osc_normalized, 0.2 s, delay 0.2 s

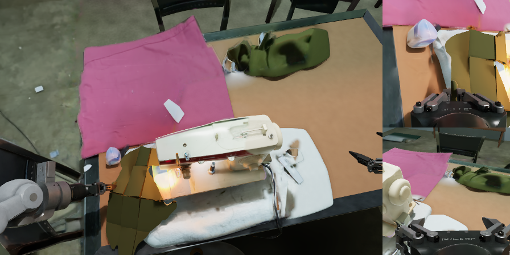R 299 -479 302, 77 26 -58, 35 -94 3, 102. L 369 244 97, 22 -54 -81, -18 -84 52, 11. Camera 108 33 948, 45 -9 -89, -19 -98 0

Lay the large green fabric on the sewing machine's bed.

[0.000, 0.000, 0.000, 0.000, 0.000, 0.000, -1.00, -0.032, -0.010, -0.015, -0.014, 0.001, -0.016, 1.00]
